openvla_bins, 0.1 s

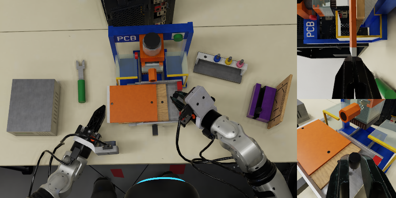R 70 -6 857, -68 -49 55, 68 -71 20, 14. L -119 27 890, 43 -87 25, 1 28 96, 0. Camera 938, 0 -28 -96

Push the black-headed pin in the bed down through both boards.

128 128 128 128 128 128 0 130 128 128 128 128 131 0
